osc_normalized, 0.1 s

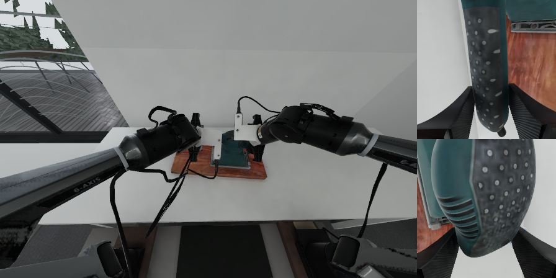R 341 -124 180, 53 1 -85, 85 -7 53, 61. L 351 87 189, 65 -8 -76, -76 4 -65, 37. Camera 32 55 526, 68 -3 -73, -2 -100 2

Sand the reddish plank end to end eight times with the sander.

[0.008, 0.055, -0.002, -0.008, -0.008, 0.006, 0.47, 0.004, 0.055, 0.003, 0.005, -0.003, -0.005, 1.00]
